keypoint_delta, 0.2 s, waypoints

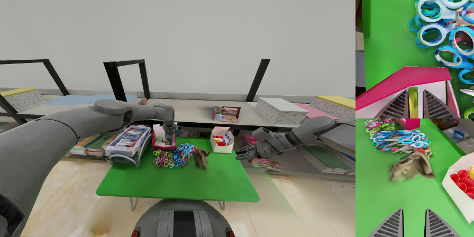R 356 499 377, -50 82 29, 51 0 86, 33. L -57 629 599, 0 98 21, -3 21 -98, 21. Base. Camera 658, 0 54 84, 100 0 0

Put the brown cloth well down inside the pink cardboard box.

R500500500498500496502500504 L501467493500501493500497507 B500500500
